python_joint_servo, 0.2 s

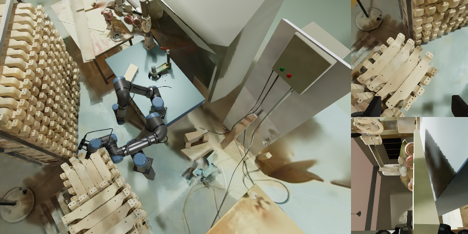R joints -56 -131 -120 -116 17 -81, 477 -439 139, 27 -96 2, 3 -2 -100, 20. L joints -45 -53 -109 -85 73 42, 370 357 544, 49 3 -87, -1 -100 -4, 88. Camera -404 615 2233, 10 -39 -92, -97 -24 0
right.servo_j([-0.973, -2.291, -2.097, -2.033, 0.296, -1.420])
right.gripper.move(0.020)
left.servo_j([-0.791, -0.932, -1.904, -1.486, 1.275, 0.726])
left.gripper.move(0.088)

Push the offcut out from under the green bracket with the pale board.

right.servo_j([-0.977, -2.130, -2.099, -2.165, 0.301, -1.479])
right.gripper.move(0.000)
